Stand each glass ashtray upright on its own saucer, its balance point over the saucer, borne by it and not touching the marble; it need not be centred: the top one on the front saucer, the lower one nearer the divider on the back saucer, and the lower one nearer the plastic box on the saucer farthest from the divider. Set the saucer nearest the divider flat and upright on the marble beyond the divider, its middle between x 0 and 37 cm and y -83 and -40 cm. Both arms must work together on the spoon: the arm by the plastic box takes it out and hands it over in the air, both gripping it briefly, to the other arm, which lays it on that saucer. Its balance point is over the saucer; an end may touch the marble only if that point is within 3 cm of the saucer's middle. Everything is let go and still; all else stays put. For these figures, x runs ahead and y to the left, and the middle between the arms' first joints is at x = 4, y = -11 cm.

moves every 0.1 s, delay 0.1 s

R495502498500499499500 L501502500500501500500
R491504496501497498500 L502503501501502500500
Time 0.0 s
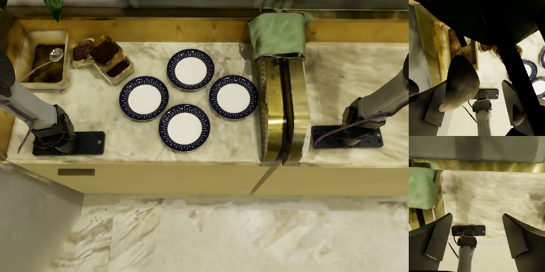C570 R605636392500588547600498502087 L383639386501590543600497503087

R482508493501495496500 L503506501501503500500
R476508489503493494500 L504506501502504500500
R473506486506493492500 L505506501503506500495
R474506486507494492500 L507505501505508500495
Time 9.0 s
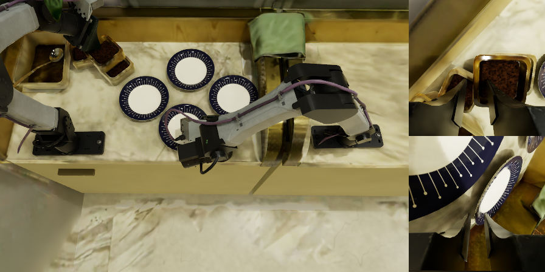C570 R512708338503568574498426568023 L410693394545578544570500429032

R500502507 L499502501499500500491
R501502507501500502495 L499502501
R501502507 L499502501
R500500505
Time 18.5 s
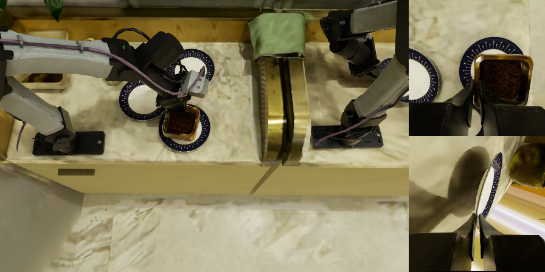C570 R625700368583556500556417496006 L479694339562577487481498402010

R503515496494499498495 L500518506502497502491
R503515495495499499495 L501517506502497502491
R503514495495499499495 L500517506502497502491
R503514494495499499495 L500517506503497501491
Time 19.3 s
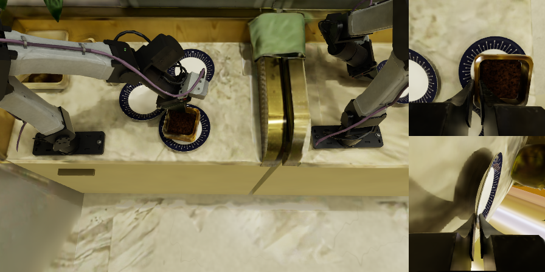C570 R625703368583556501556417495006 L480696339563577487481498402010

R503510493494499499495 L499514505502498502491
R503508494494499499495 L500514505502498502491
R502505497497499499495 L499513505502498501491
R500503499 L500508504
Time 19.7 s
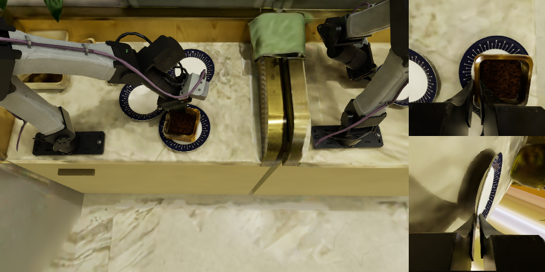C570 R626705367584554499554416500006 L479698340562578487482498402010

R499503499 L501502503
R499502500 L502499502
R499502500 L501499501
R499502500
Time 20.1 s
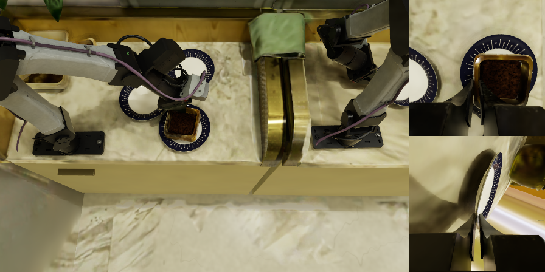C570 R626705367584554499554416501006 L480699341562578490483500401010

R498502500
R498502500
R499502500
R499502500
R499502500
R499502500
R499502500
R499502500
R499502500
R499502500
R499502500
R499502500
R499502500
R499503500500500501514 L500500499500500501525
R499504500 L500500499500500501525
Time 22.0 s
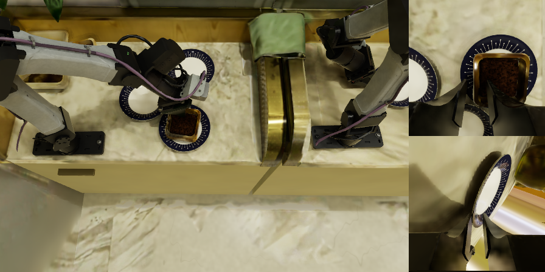C570 R625707367582557499557418499018 L480700341562578490484500401034

R503497498498499497500
R503496499
R502495499
R502494499
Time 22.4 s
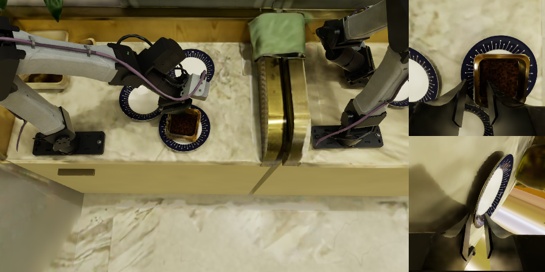C570 R625708367582557499557418500022 L480699341562577490484500401034

R502494499 L498502499
R499492499 L498497499
R496489499 L498492499
R490484499 L499485500
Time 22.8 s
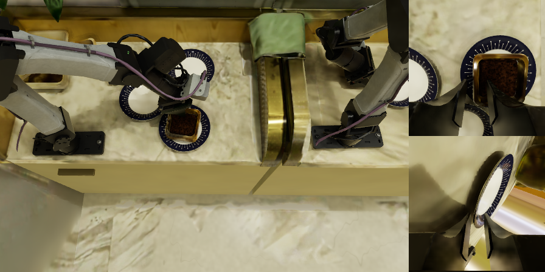C570 R625708366582556498557417500022 L480699341562578489483499401034

R484480501 L499480500
R482477503501498500500 L498473501
R483476501500497503500 L497468501
R487475498498494507500 L492468502501498499500
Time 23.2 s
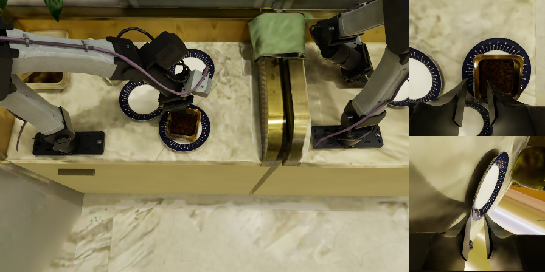C570 R622704367583555500555417504022 L481694341561578489483499401034

R488474500497490510500 L487471504501496499500
R489475502495487512500 L478479508500492500500
R490477501492484512500 L474485512500488501500
R490478501491483512500 L470492518500484501500
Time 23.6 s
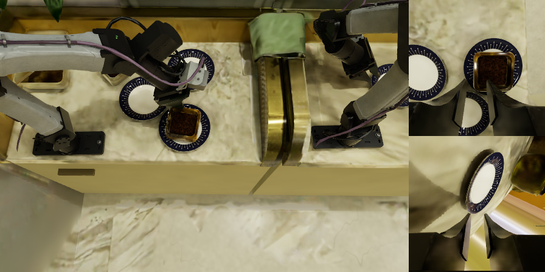C570 R619698368577563507563422507022 L478685341563577490485500401034

R490478501490481513500 L466499520500482501500
R489477501490480514500 L461507520500481502500
R488476502490479515500 L458512519500480503500
R485475503491478516500 L459512519500480503500
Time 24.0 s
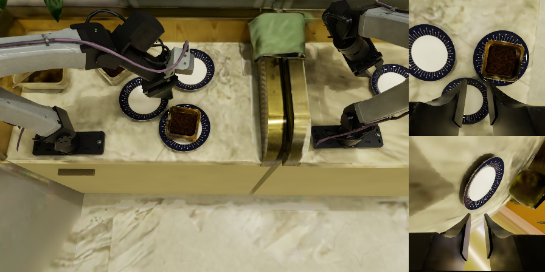C570 R616693368567573514569432523022 L470683347564577501501500400034

R484474503491478516500 L460511520500480502500
R483475501491478517500 L461511520500480502500
R482476501491478517500 L460511519500480502500
R481477499491477518505 L461512518500480502500
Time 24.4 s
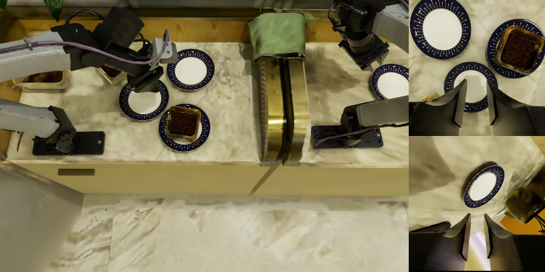C570 R612686369552583521572445542022 L460684353563577513520500402034

R479478499491477519505 L460512518500480502500
R478479498492477519505 L461512518500481502500
R476479498492476519500 L462512517500481502500
R474480497493476520505 L463512516499482502500
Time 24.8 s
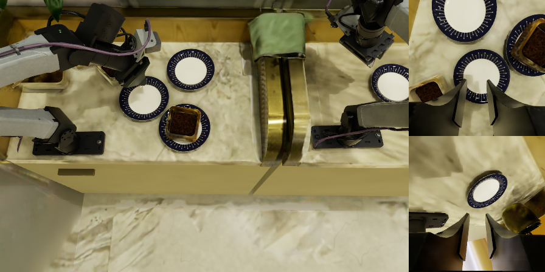C570 R608681369533592521570461560028 L449685360559577525538500408034

R472479496493476520500 L463512515499482502500
R471478496494477521505 L464512514499483501500
R472479496494477520500 L466512512500484501500
R478483496496483516500 L475511507500488501500
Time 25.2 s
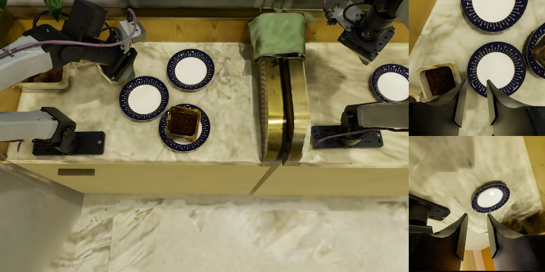C570 R602676369513597518561478576034 L439687366554577534554500416034

R477485496496483516500 L479509506500490501500
R477486496495484515500 L480509506500490501500
R478485498496485515500 L480509507500490501500
R480486498497486514500 L482509505500492501500
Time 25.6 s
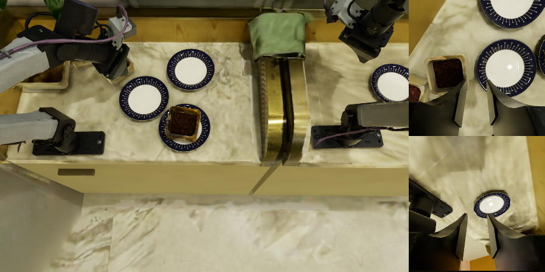C570 R597672368499599514551489585034 L434688369550577539562499421034

R482487497498488513500 L485508504500493501500
R482487497498489512500 L486507503501494501500
R483487498498490511500 L487507502501494501500
R484487498498491511505 L487508503501494501500
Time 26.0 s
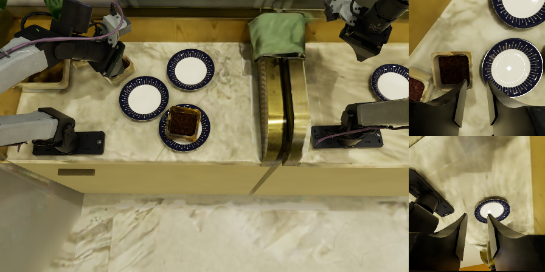C570 R594670368489599509543496590034 L431688370548578541566499425034

R485488498499491511505 L486507504501494501500
R487489498500493509500 L488507503501494501500
R489491499501495507500 L491507502501496501500
R491492500501497506500 L494507500501497501500
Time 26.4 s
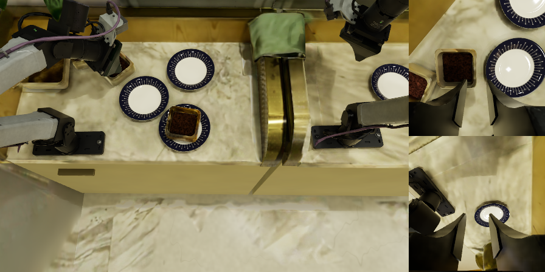C570 R592669367483598506537500593039 L429689371546578543569499427034

R491492501501498505500 L494506500501497501500
R492492501501499505500 L494506501501497501500
R492492501501499505500 L494506501501497501500
R493493500501499504500 L495504502501497501500
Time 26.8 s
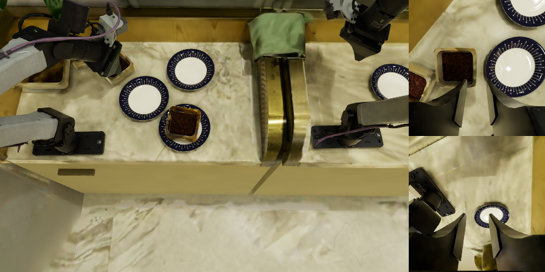C570 R591668367481598506536501593039 L428690371545578542569499428034

R495496499501499503500 L497501503
R497498499 L499498504
L500498504
L501499503
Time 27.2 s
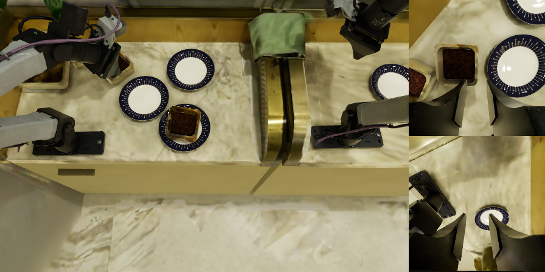C570 R590667367478597506535502594039 L427691371544579543571500429034

hold
hold
hold
hold
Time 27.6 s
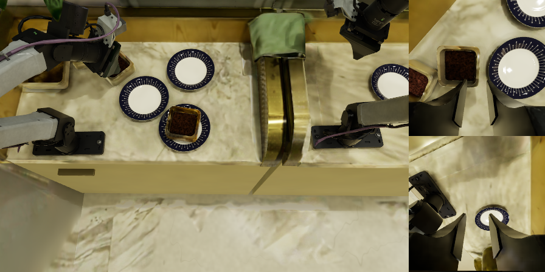C570 R590667367478597506535502594039 L427690372544578545571500429034

hold
hold
hold
hold
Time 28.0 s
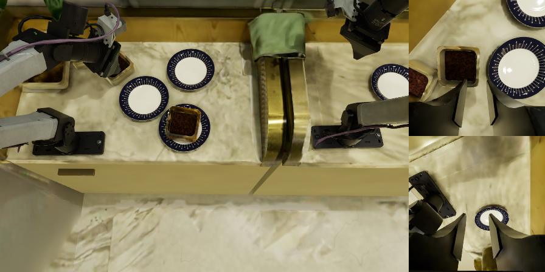C570 R590667367478597507535501594039 L427690372544578545571500429034

hold
L502506502500501500500
L504511505
L507518507500502500500
L509522509500503500500
L508520508
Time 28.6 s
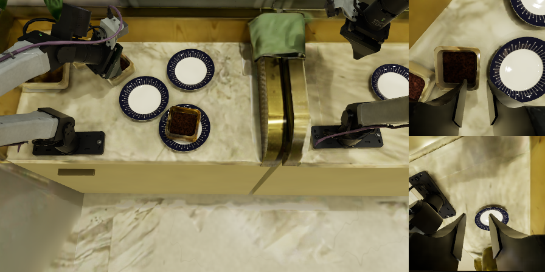C570 R590667367478597507535501594039 L428695372543579544571500429034

L508516508502502499500
L507510506503502498500
L506508505503502499500
L505506504502502499500
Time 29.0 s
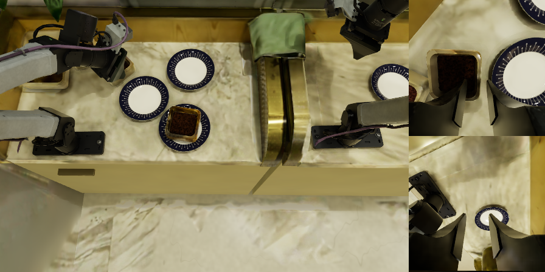C570 R590667367478597507535501594039 L429701373544579543571500429034

L505505503
L504504502
L503504500
L503503499500502500486
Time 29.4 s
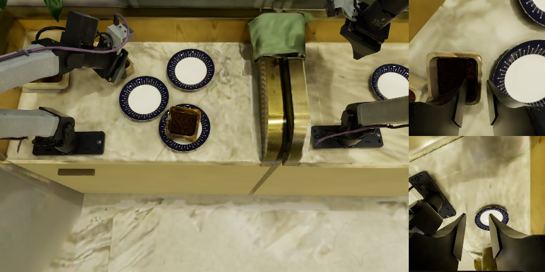C570 R590667367478597507535501594039 L429702374544578544570500429034

L503503499500502500486
L503502499500502500491
L503502499
L503502499
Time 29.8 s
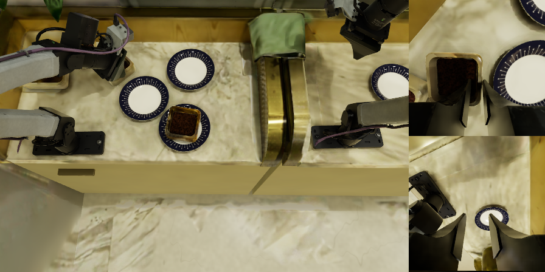C570 R590667367478597507535501594039 L429702374545577545570501429020

L502501499
L502501499499501500480
L501500500500501500480
L501500500500501500491
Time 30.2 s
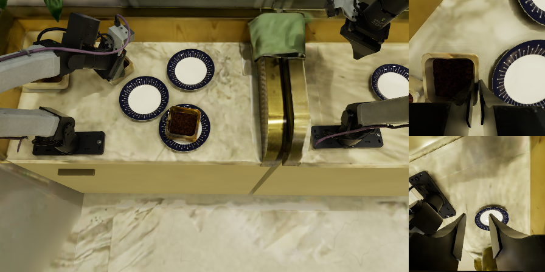C570 R590667367478597507535501594039 L430703374545578544570500428009

L501500500500501500492
L501500500500501500492
L503495501
L504490503
L505484503
L504478503
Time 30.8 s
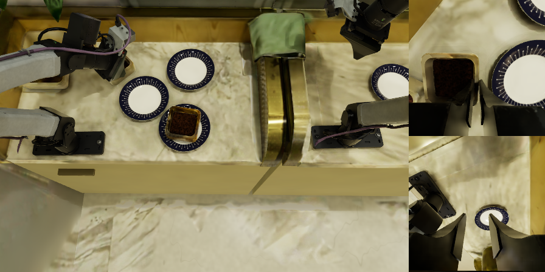C570 R590667367478597507535501594039 L430703374545578543569500428009

L503470502
L502464503
L502463503503499498492
L501465503504498498492
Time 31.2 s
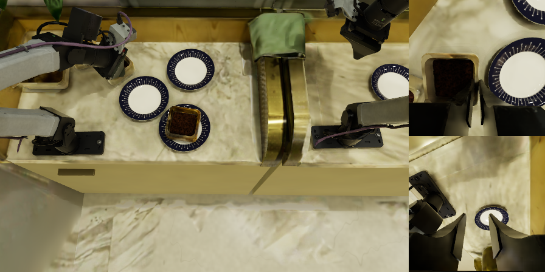C570 R590667367478597507535501594039 L430699373544580540568499427009

L501472504504498498492
L501477504504498498492
L501480506504499498492
L502479507505499498492
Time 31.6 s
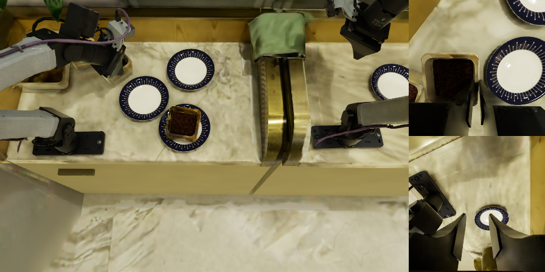C570 R590667367478597507535501594039 L430697372544581539568498427009

L503478509506499497492
L503478509506499497492
L503480509506499497492
L501487506504499498492
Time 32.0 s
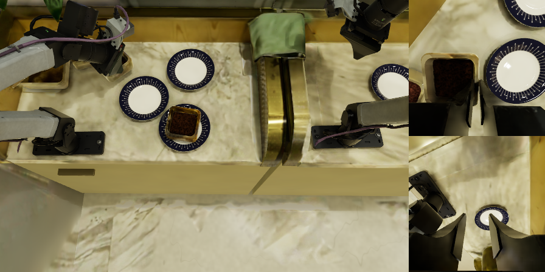C570 R590667367478597507535501594039 L431693373545579541568499427009

L500496502
hold
hold
hold
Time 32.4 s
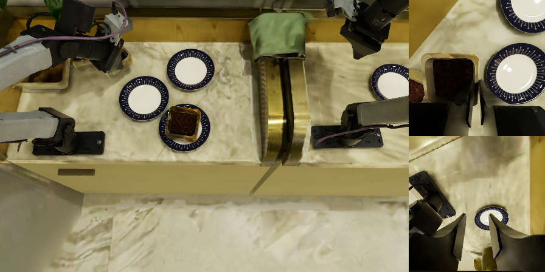C570 R590667367478597507535501594039 L431691374546578543569500427009

hold
L507498500500501500492
L515495500500503500492
L528491500500507501492
L537488500500509501492
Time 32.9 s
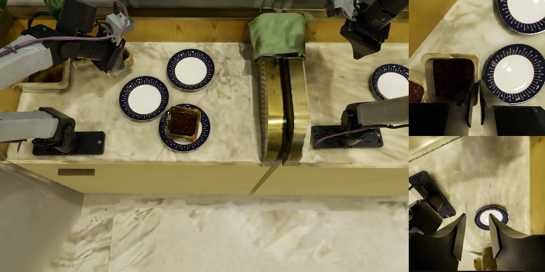C570 R590667367478597507535501594039 L434690373547578542567500426009

L530493501500507501492
L530497500499506502492
L532499500499507502492
L538498500499508502492
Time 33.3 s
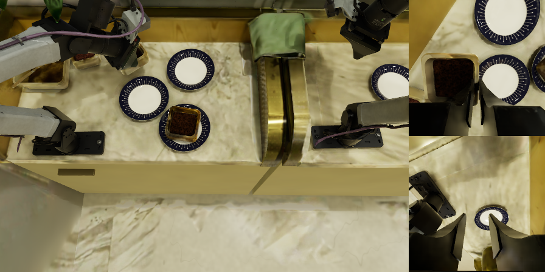C570 R590667367478597507535501594039 L445686372551577537559500419009

L541498500500509501492
L543499502501509501492
L541501503501508501492
L543503504501508500492
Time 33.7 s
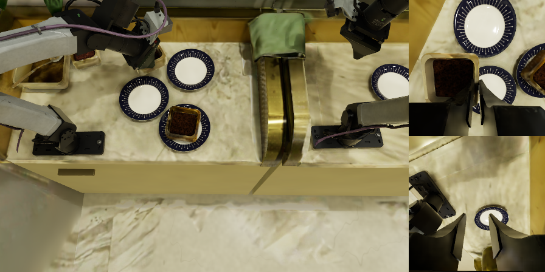C570 R590667367478597507535501594039 L458685370554579529549499413009

L545503505502509499492
L543502506503508499492
L546504505503509498492
L547505505503510498492
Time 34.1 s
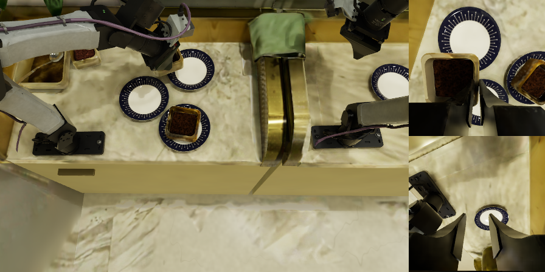C570 R590667367478597507535501594039 L470686369556580523540498408009

L540506505503509498492
L533513506504507498492
L526517505504506498492
L522518504503505498492
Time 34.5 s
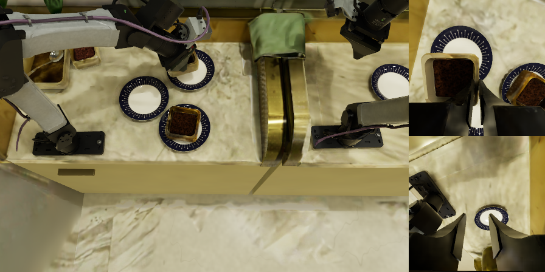C570 R590667367478597507535501594039 L479688369557580519535498406009

L518519504503505498492
L514517505504504497492
L512517504504504497492
L509517502503504498492
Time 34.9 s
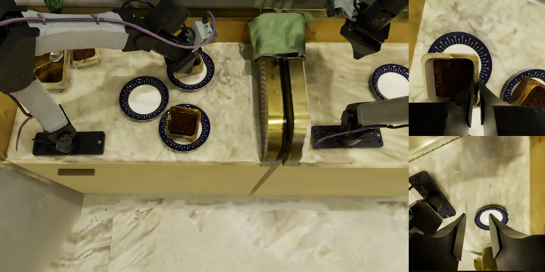C570 R590667367478597507535501594039 L483691370558579519533498406009

L506521499502504500492
L504524498501504501492
L503524497501503501492
L502523497501503501492
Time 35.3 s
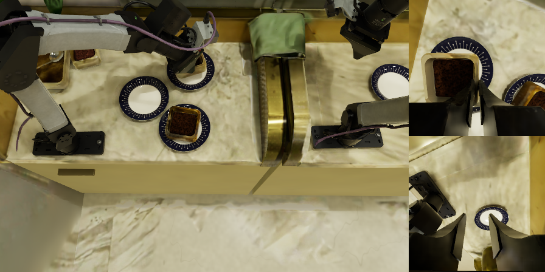C570 R590667367478597507535501594039 L484693371560578520533499406009

L502522497501503501492
L503520498501503501492
L503520498501503501492
L502518498501503501492
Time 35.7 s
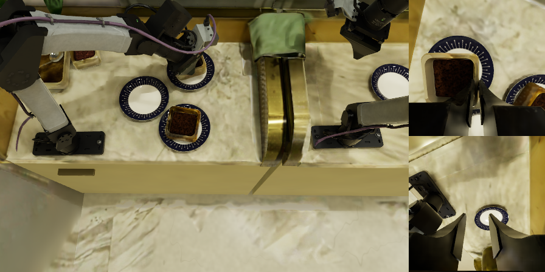C570 R590667367478597507535501594039 L484695371560578520533499406009

L502517497501503501492
L501517497501503501492
L501517497501503501492
L501517497501503501492
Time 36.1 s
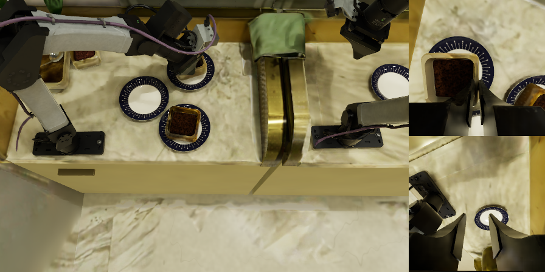C570 R590667367478597507535501594039 L484695371560578520533499406009

L501514497501503502492
L501507499
L502501501
hold
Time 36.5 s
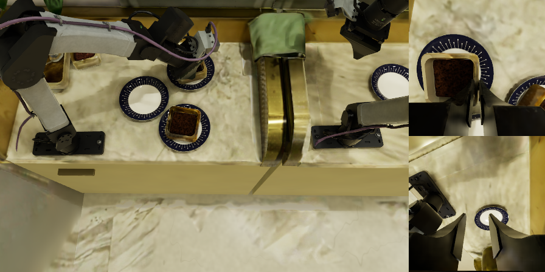C570 R590667367478597507535501594039 L485699370559578519531500405009

hold
hold
L498501500
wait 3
L499501500499500500526
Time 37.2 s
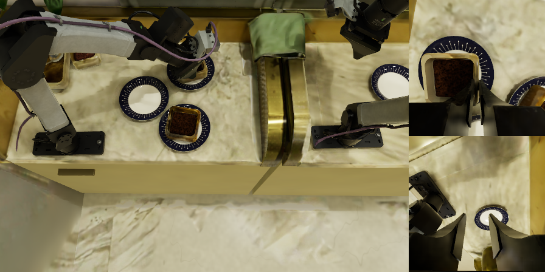C570 R590667367478597507535501594039 L485699370560578519530500405009

L499501500499500500526
L498501500499500500521
L497502498
L497503497
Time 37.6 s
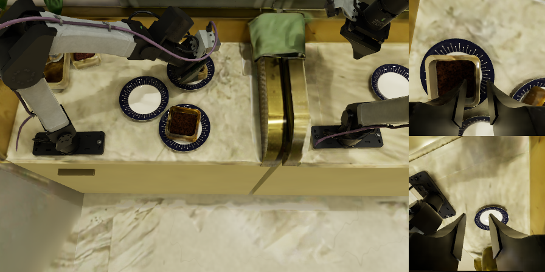C570 R590667367478597507535501594039 L486699370561577520530501405034

L497503497
L497503497
L497495497
L498486496
L497472496
L499456498
L492449501500496499500
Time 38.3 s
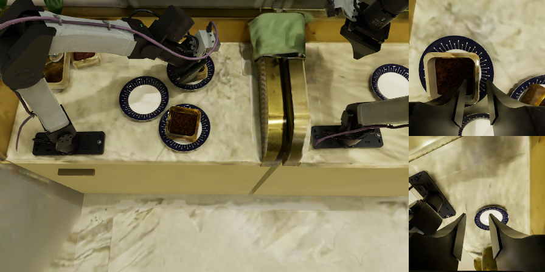C570 R590667367478597507535501594039 L485697370559579518530500405034

L483448502500492499500
L468465504499484500500
L459480508499477501500
L452492511499472501500
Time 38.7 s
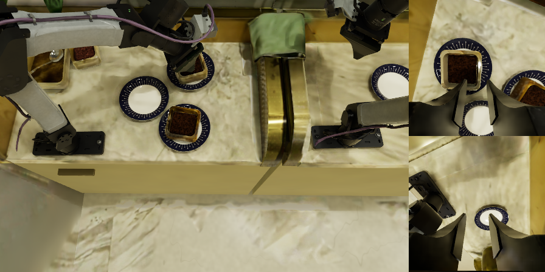C570 R590667367478597507535501594039 L482685371560577523535501406034

L447501510498470502500
L448502512498469502500
L450500513499469501500
L450499513500469500500
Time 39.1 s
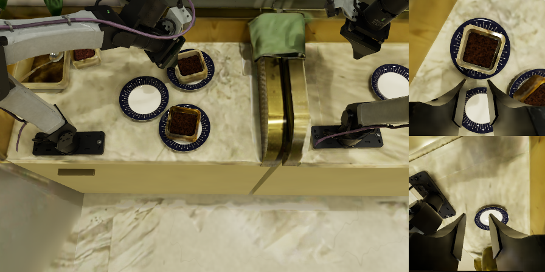C570 R590667367478597507535501594039 L468685375552578536557500418034

L449499512500469500500
L449499513500469500500
L450499513500469500500
L449501511500469501500
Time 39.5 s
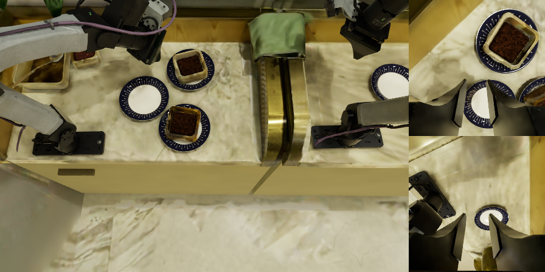C570 R590667367478597507535501594039 L455686380540578549577500436034

L448501510500469501500
L448502509500469501500
L447501509500469501500
L447502508500469501500
